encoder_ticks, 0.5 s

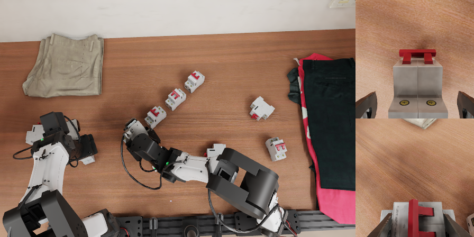R joints 59 117 59 25 16 10, 302 178 67, 65 57 -51, 66 -75 -1, 43. L joints 22 84 45 -40 0 2, 252 349 54, 20 7 -98, 34 -94 0, 71. Camera 28 24 904, 36 0 -93, -4 -100 -1
2724,3380,2723,2334,2226,2160,43,2293,3001,2562,1598,2045,2069,71

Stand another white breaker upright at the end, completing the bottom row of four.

2718,3387,2725,2332,2211,2150,32,2294,3014,2561,1603,2047,2076,70
